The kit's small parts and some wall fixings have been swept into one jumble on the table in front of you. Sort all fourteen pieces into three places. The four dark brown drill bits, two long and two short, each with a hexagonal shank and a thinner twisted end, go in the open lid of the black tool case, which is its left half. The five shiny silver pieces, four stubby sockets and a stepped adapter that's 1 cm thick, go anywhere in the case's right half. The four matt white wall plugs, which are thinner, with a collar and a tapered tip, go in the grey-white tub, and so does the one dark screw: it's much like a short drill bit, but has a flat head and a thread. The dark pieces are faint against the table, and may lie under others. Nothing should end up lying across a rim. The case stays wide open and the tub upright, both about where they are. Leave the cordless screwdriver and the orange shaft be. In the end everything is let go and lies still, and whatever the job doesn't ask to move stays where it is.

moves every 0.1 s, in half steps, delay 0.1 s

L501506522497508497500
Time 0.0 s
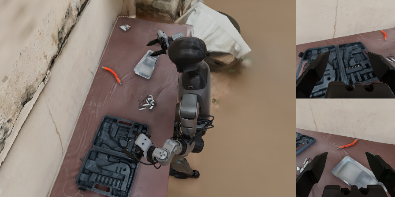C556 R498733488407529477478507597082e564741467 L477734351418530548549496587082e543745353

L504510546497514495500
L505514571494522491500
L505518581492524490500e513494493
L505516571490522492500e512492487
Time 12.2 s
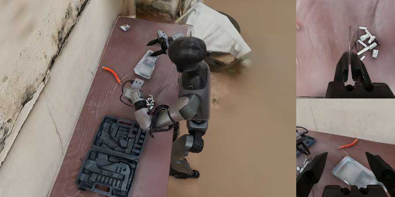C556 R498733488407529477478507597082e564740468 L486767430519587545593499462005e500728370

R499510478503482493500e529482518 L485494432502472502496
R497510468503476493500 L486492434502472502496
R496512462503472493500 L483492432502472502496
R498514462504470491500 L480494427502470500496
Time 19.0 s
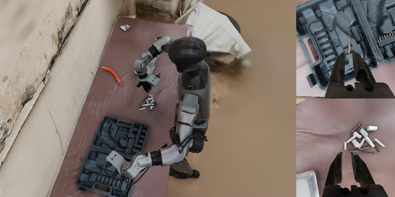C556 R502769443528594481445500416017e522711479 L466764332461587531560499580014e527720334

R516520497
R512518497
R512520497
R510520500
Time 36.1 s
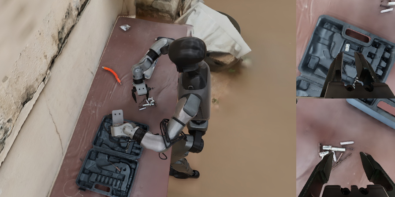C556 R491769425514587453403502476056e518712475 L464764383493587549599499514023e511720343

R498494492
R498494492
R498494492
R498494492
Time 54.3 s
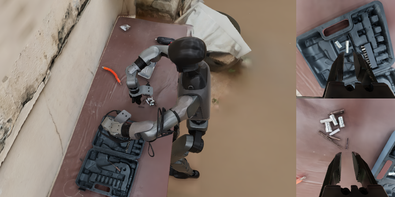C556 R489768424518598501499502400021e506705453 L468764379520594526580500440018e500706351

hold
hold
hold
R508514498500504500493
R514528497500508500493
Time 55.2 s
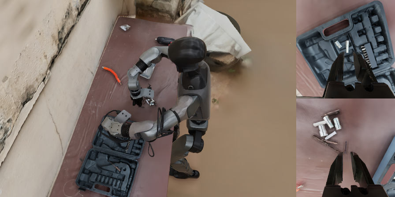C556 R490773423518598499492500400015e507708454 L468764379520594527580500440018e500705351

R503530503502508500500
R499526506
R501520506
R501518506
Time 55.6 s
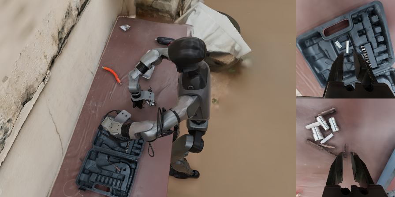C556 R491777422518598498488500401015e507710453 L468764379520594527580500440018e500705351

R503512505
R503510505
R503506505502498500486
R505506505502498500486
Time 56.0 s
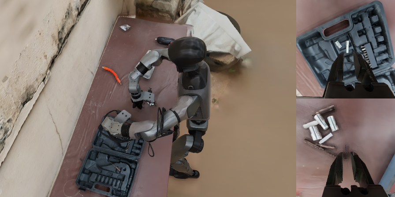C556 R490778422518598498488500401005e507711452 L468764379520594527580500440018e500705351

R505506505
R505506505
R503506503
R503506503
R503500503
R505492503
R503476503
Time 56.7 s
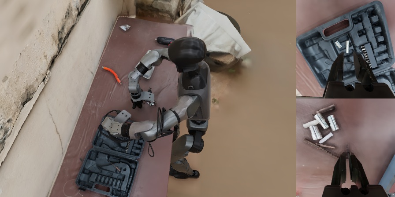C556 R490778423518598499488501401005e507710453 L468764379520594527580500440018e500705351

R498458502
R493442495
R488434492
R492454491
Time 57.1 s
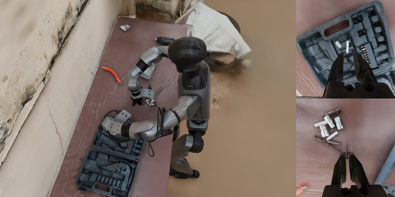C556 R490772424518598501489503401005e507707455 L468764379520594527580500440018e500705351

R498474492
R501490494
R499492494
R499492494
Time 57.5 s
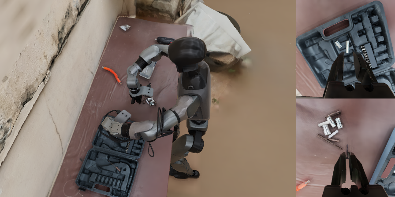C556 R489769424518598500489502401005e506705455 L468764379520594527580500440018e500705351

R497492495
R499494496
R498496498
hold
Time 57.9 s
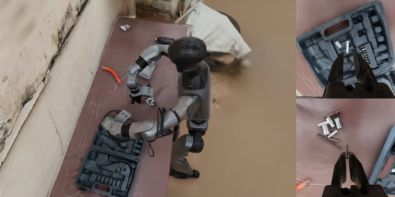C556 R489768423518598499488501401005e506705456 L468764379520594527580500440018e500705351

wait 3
R503500514500510500496
R504498530500520500496
R508498556500534500496 L510500516
R512498567500540500496 L517502531502496500500
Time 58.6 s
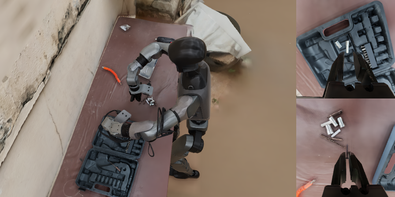C556 R489767427517598498480501402005e507704460 L468764379520594527580500440018e500705351

R511500549500530498496 L518502527
R512498547498526498496 L520504528500494498500
R512498557498528498496 L522504536502492498500
R511498561500530500496 L522504536502494498500
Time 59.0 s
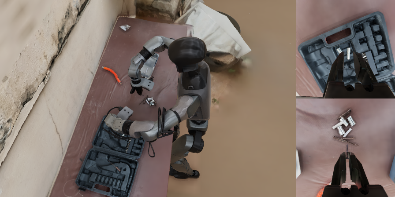C556 R490766440516598495458502409005e513701470 L472764386520594528581501442018e501704350

R513500559498528498496 L524504538502492498500
R512500565498532498496 L525502542502492498500
R511500563500530498496 L523502538502492498500
R513498561500530498496 L522504536502492498505
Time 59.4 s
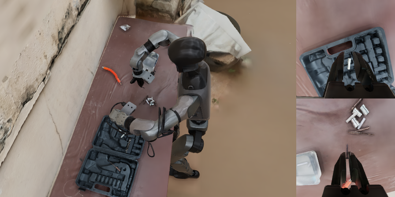C556 R492765451515598491442501418005e519700478 L475765392520593530584500445018e500703351

R512500567500532498496 L523504540503492497505
R512500565500530498496e537504529 L522504536503494497500
R512502565500530498496e536506525 L520502537503494497500
R507496572500534502496 L521502539504494499500
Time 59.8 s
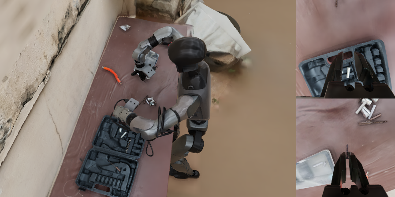C556 R494765461515598488429502430005e525699483 L479766398520593532586499449022e500703352

R502494567500530502496 L520500535502494500500
R506496566500532500496 L518500535502494500500
R509498572498534500496 L518500537504492499500
R509498572500532500496 L517500533504494499500
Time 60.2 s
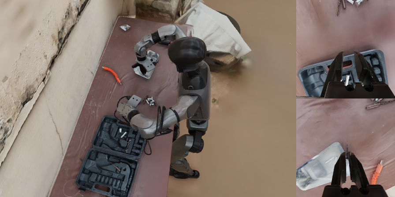C556 R494764472512598486418501442005e529698486 L482766403519592534588499452022e499703353

R509506570500534500496 L517500533504492499500
R510512574500538500496 L518502535504492499500
R510512563500532500496 L515500530504494499500e497516507
R508524556500536500496 L516500527504494499500e497518507
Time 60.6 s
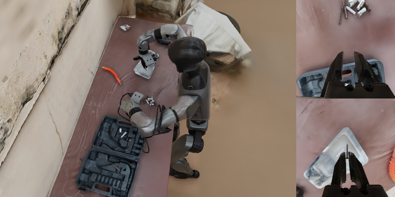C556 R495765483509598484409501460005e532699487 L485767409518591536590499456022e498704355

R509538549502540498496 L515500532504492499500
R508550539502542498496 L514498538504492501500
R505548532502538500496 L518502537506490499500
R507540521502524500496 L517502533506490499500
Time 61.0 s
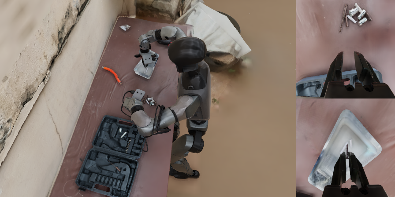C556 R495771489504598481402501482005e531704487 L487767415517590539592499461022e497707357

R508534517503512497496 L517502529506490499500
R509520514503504497514 L516500527506492499500
R511514512503502497506 L516500525506492499500
R513504514 L513500524506492499500
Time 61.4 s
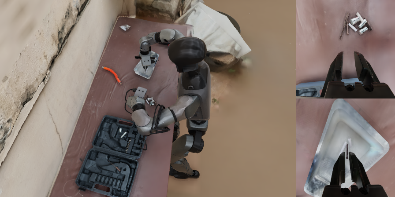C556 R494774490502598481401500486013e531706486 L490768419516589542594500466022e496709359

R515500513503502495500 L513500522506490499500
R516484515503502495500 L510500520504490499500
R513470514 L510498516504492499500
R509468512 L507498513504494499500
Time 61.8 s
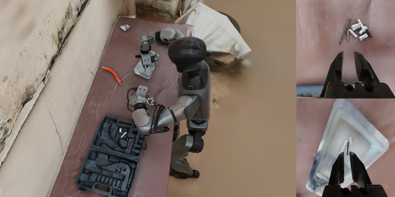C556 R495773491502598482401500487010e531705487 L491768422514588545596499471022e496710360

R508474509 L506498509
R508480509 L506498509
R508480509 L506498507
R508486509 L505498505
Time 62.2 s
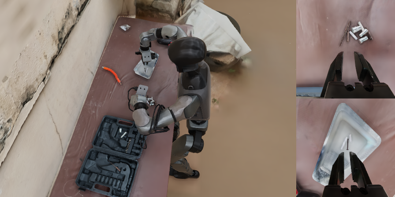C556 R495767492503598482401500486010e533702488 L491769423513588546597499474022e496711360

R508488509e511500504 L505498505
R506488509 L505498505
R504486511 L503498505
R506488511 L503500503
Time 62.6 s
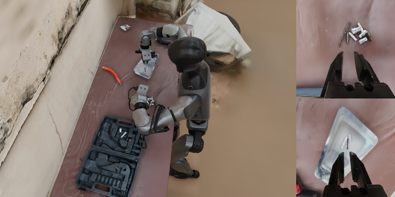C556 R495764492503598481401500487010e534701488 L492768423513588546596499474022e496711361

R508494510
R508498509
R506502509
R506502509
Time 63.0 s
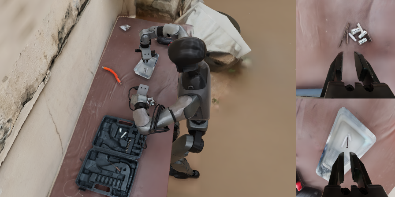C556 R495763492503598481401500486010e534700488 L492768423513588546596500473022e496711361

R506502509
R506502507
R506502507
R506502507
R505502505
R505502505
hold
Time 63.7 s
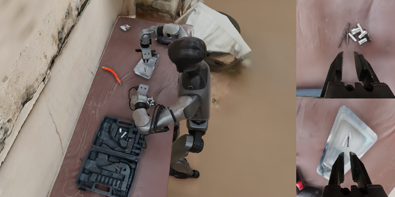C556 R496763493503598482401501487010e534700488 L492768424513588546596500473022e496712361

hold
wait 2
L503508514500500500491
L508516529502500500491
L508526535500500500494
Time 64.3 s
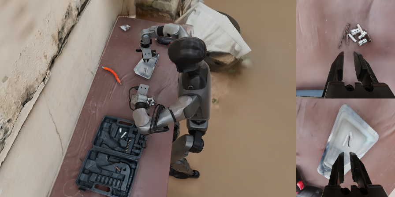C556 R496763493504598482401501488010e534700488 L493769425514587547596499473017e496712362

L502528530
L498532519498502502500
L495536505
L492532500
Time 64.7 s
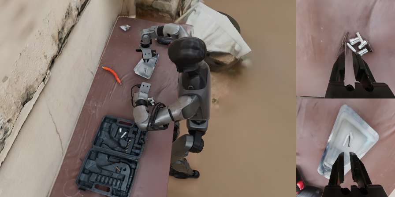C556 R496763493504598482401501487010e534700488 L495774431515587547596498472014e495716367

L494528499
L495520497
L495516497
L497512497498502502486
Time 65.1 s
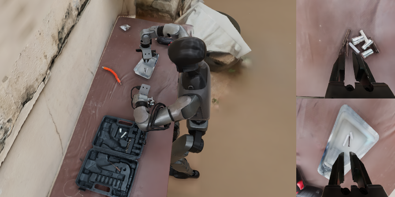C556 R496763493504598482401502487010e534700488 L495777431514587548596499472014e496718368

L499510496498502500486
L501506496498502500495
L501506496498502500495
L501506496498502500495
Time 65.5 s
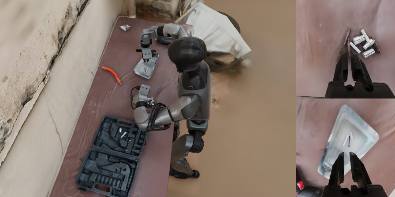C556 R496763493504598482401502487010e534700488 L494778431514587548596499472006e496719368

L501500496
L501494496
L500476490
L495460487
L491442475
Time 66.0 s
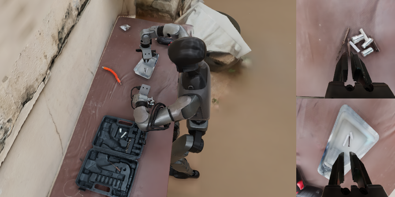C556 R496763493504598482401502487010e534700488 L494776430514587546596500471006e496717367

L491434469
L495454477e504480471
L502478491e503496487
L500492500
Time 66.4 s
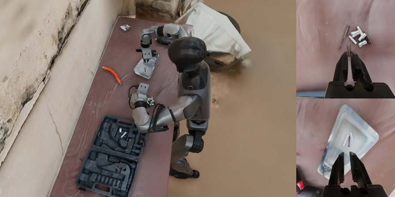C556 R496763493504598482401502487010e534700488 L493768425515587546596499471006e496712362

L494494501
L492496500
L492496500
L494496499
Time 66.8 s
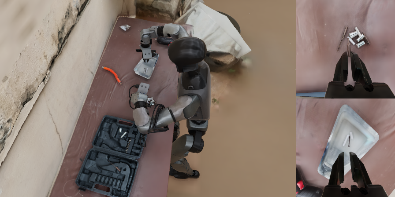C556 R496763493504598482401502487010e534700488 L493768425516587546596498471006e496712362

L496496501
hold
hold
hold
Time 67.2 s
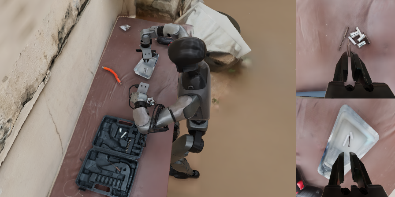C556 R496763493504598482401502487010e534700488 L493767426515587547596499471006e496712362

hold
L495500478498494500495
L491498459496488501495
R501500485 L488498435496484501495
R504502472498502498500 L495498428498484498495
R505502466 L495498429498486498495
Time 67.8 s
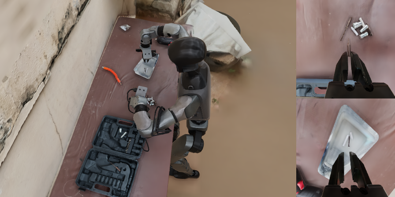C556 R496763492504598482401501488010e535700489 L490767417509589545598501479006e498710356

R505504458496504499500 L496496433500488498495
R506502452494504499500 L495498429498488498495
R505502448492504502500 L492500424498486498495
R507504447492504500500 L492500424498488498495
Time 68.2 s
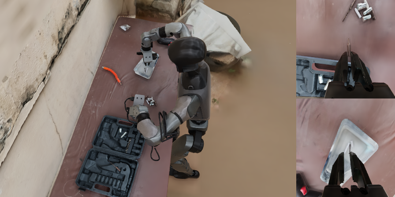C556 R498764486504598481401502489010e537698489 L487766403504589545599501489006e505706346

R507504447492504500500 L493500422497486497495
R508504449492504500500 L491502422495486497495
R508504451492506500517 L491502420495486497495e545488470
R506504452492506500517 L489504419495486497495e544490474
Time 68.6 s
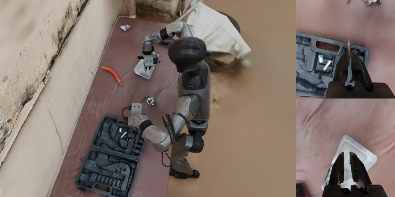C556 R499764478504597477400502491013e539697490 L485765390501590543600500498006e512702339

R506504454494506499510 L483498420496484501495
R507502456494504499500 L477492421497484505495
R507502456494504499500 L482496418496484501495
R507502456492504500500 L484498417498484498495
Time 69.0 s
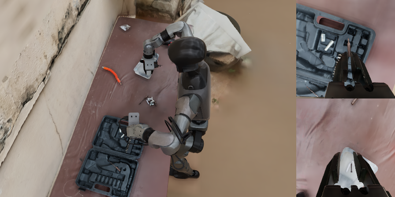C556 R501765470503596473400502494026e539696490 L482764376496591541600501507006e519700335

R505502458492504500500 L486502415497484497495
R505502458492504500500 L489504410495482497495
R506502460492504500500 L489502410495482497495
R507504458492502500500 L490502408495482497495
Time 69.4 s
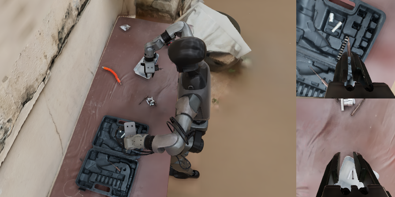C556 R501766465502595470400501497026e539696490 L479764362493592539599501516006e522698334

R507504458492502500500 L490502406495480497495
R505504458492502500500 L490502408495480497495
R505502458492504500500 L488506408495478497495
R507504456492504500500 L488514408495476495495
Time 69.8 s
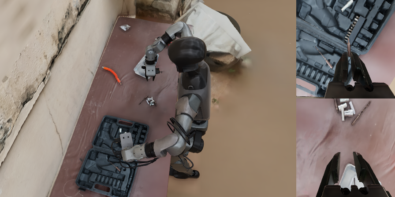C556 R503766459501594466400501499026e539697490 L476763348489593535597501525006e523698334

R505502464492504500500e500516500 L495516429497480495495
R504502462490502500500e500518500 L497526439497480497495
R500498461490504502500 L499538449497482497495
R499496457491502504500 L502542461497486497495
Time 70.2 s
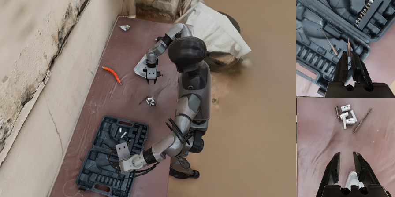C556 R504768454501593463400502503026e539699490 L474767337488594533594501534006e520702334

R503500458488504501500 L504534471496492499495
R504502460488504501500 L508520480498494498514
R504500462488504501500 L507512486498496498508
R505500464488504503500 L507504486500496498505
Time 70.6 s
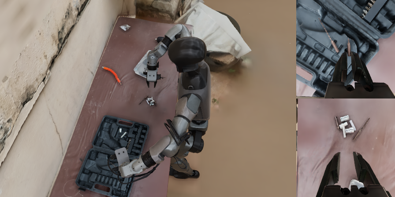C556 R504768448499591458400502506026e538701490 L473771334487594532593501537012e518706335

R503500467488504501500 L510500488
R502500471488504501500 L509488486
R503498475490504500500 L511480483
R502496479492502502500 L511476483
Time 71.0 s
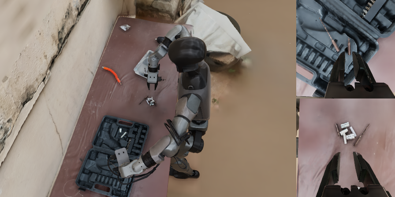C556 R505769445497588453400502509026e538702490 L473770334487594532593501537014e518706335

R502496479492500502500 L509480486498494498500
R501496484 L510484488
R501496485 L508486488
R501496485 L507488486
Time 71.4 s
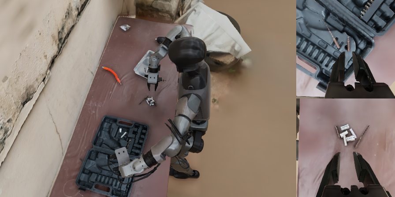C556 R505769443496588452401502511026e538702490 L474767333486594531593501537014e520703334

R501496485 L507486486
R503496483 L509486486
R502498489 L507490486
R501500494 L508496488
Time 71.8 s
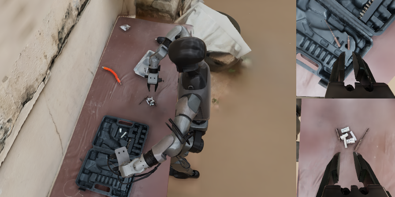C556 R505768442496587451401501510026e538703490 L474764332486594531593501537014e520702334

L506498489
L506500489
L506500489
L508500488
